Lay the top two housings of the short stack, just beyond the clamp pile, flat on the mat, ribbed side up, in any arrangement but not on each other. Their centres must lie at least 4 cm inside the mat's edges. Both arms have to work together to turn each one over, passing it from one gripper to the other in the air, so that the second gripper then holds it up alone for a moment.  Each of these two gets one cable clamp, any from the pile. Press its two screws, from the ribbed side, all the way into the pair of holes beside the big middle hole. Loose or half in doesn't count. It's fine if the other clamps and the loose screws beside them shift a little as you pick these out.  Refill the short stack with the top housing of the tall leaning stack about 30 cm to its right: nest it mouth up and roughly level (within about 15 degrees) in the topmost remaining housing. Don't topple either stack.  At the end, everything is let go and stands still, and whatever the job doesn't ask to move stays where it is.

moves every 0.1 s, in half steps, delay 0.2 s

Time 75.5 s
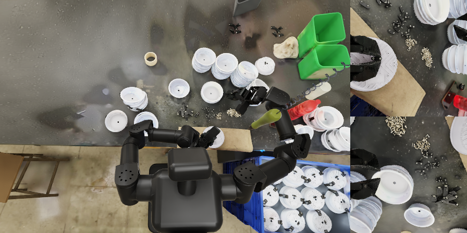C573 R586771375459583536429445544017e632708274 L566789314549575544567499426012e451738297

L500498500
L500496500
L500484500
L500476500
L502464499500500500517
L502456499500500500517
L504468501500502500512
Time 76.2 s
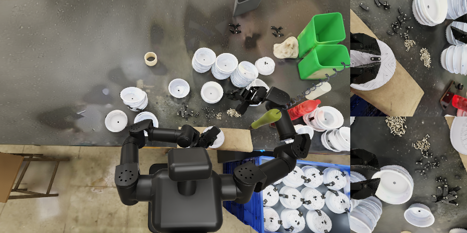C573 R586771375459583536429445544017e632708274 L565786314549575544568499426018e451737298

L502488501500502500505e501488510
hold
hold
hold
hold
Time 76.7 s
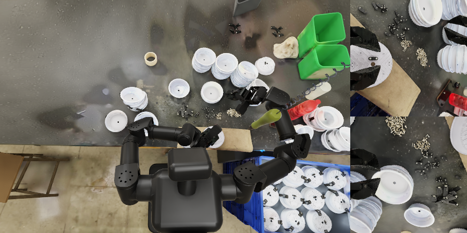C573 R586771375459583536429445544017e632708274 L566781314549575544567499426033e452734300

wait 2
L503500503e499502498
L508502514501500496500e498502499
L514504529502502493500e494500500
L513506546504502493500e490498501
L513506561506504490500e488498501
L511508572506506490500e486496502
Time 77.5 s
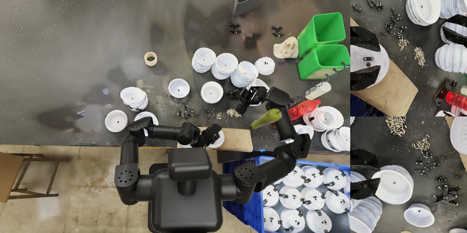C573 R586771375459583536429445544017e632708274 L568782318553573543566497425033e451734300

L505512579506506492500e486496502
L498514584509508493500e486496502
L490518586507510494500e484496502
L482520584505510496500e484494502
L471524583506510500500e486494502
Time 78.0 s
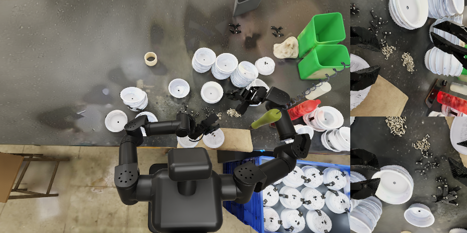C573 R586771375459583536429445544017e632708274 L571785337564565541557495418033e448733300

L464526574505510503500e486496502
L458528567504510505500e488496501
L458526559502508506500e488496501
L458524551500506506500e490496501
L461522540499506504500e490496501
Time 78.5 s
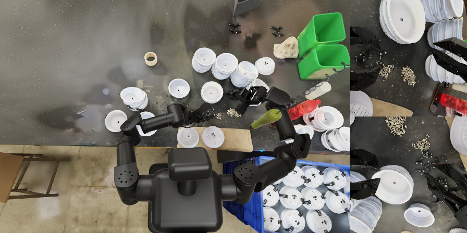C573 R586771375459583536429445544017e632708274 L564791353567564537549499413033e444732300

L467516530499504504500e492498500
L479510520e496498499
L492502508e498500501
L497502503
hold
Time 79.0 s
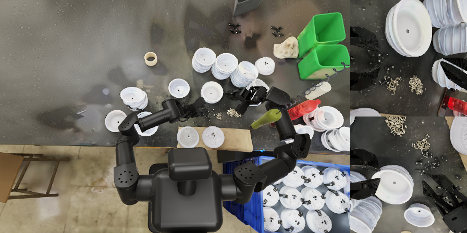C573 R586771375459583536429445544017e632708274 L557795360567567533545499411033e443731300

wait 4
L507510504e510504499
L522532511e531510498
L525538510500498500500e537512498
L513526501e520508499
L504508499
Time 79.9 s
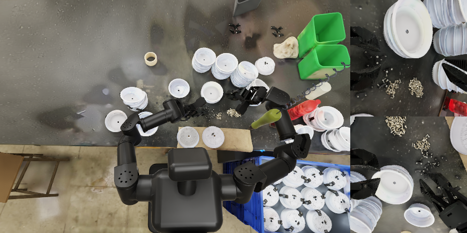C573 R586771375459583536429445544017e632708274 L559798362566566534546500411033e445732300

hold
hold
hold
L500500500500500500467
L500500500500500500467
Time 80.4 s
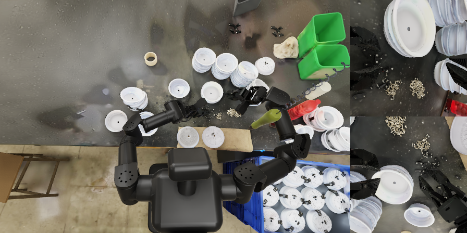C573 R586771375459583536429445544017e632708274 L560800362566567534546500411033e447733300

L500500500500500500477
L500502500500500500478
L500502500500500500478
L500500500500500500478
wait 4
L498478499e495494504
L493430491498498501490e480480512
L490388486e469468517
L492396488503502497490e473470514
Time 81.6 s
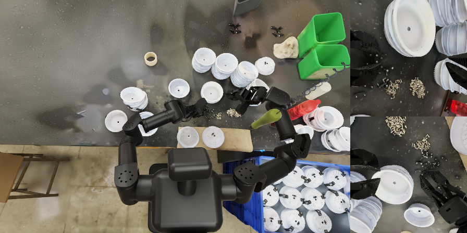C573 R586771375459583536429445544017e632708274 L560798361565568534547500411022e447732300

L496448495e485484506
L498488499
hold
hold
hold
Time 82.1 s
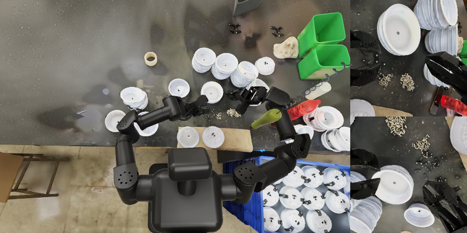C573 R586771375459583536429445544017e632708274 L559783359566567534546500411022e442728302

L502498499e501498502
L508494498499504498490e501498502
L518490497500508494490e502498501
L528484496501510489490e502498501
L535480492500514485490e503496503
L538476487500518484490e503494503
L538474486502522483490e505494505
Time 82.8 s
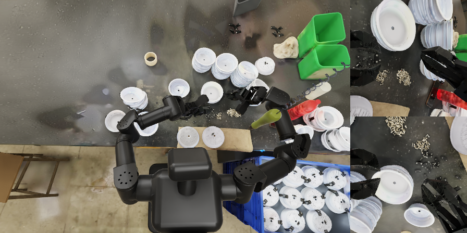C573 R586771375459583536429445544017e632708274 L563780357572563529540497408022e443727303

L540470479503528482490e507494504
L539468468504532484490e507494504
L534468459504534484490e508494506
L528468451506540484490e507492504
L516476444509544487490e505492505
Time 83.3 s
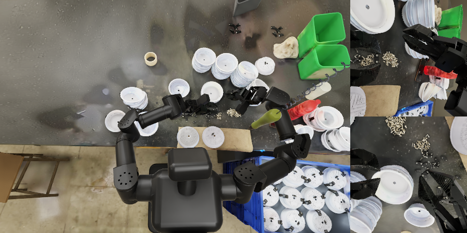C573 R586771375459583536429445544017e632708274 L574771349587548507511494401022e444726304

L503482437510546491490e505492505
L490488426511550493490e505492505
L477496423512552497490e505492505
L460508422513554501490e507492504
L448516423513556503490e508492506
